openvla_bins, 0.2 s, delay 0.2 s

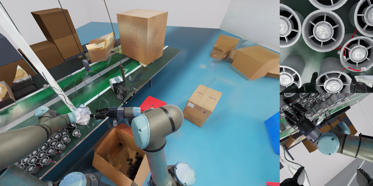R -319 138 759, -100 1 2, -2 19 -98, 87. L -600 296 1001, 22 55 80, -63 -55 55, 51. Camera 970, -2 -69 -72

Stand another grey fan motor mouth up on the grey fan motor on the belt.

128 128 128 128 128 128 255 102 108 117 129 119 120 32
